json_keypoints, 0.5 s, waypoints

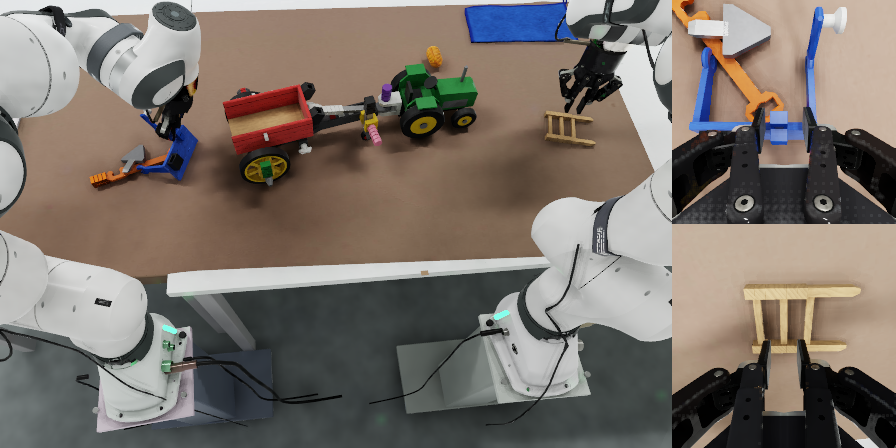R 455 -583 74, -18 4 -98, -24 -97 1, 25. L 439 348 74, 8 31 -95, 97 -26 0, 35. Camera -235 17 914, 44 -3 -90, -6 -100 0
{"right": {"points": [475.7, -587.9, 192.3, 460.0, -561.5, 74.1, 449.2, -605.4, 74.3]}, "left": {"points": [428.9, 310.6, 187.4, 465.1, 341.0, 73.8, 411.9, 355.4, 74.0]}}

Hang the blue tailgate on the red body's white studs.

{"right": {"points": [475.6, -588.1, 192.3, 460.0, -561.2, 74.1, 449.1, -605.7, 74.3]}, "left": {"points": [427.5, 310.7, 189.2, 464.1, 341.0, 75.6, 410.4, 355.4, 75.7]}}
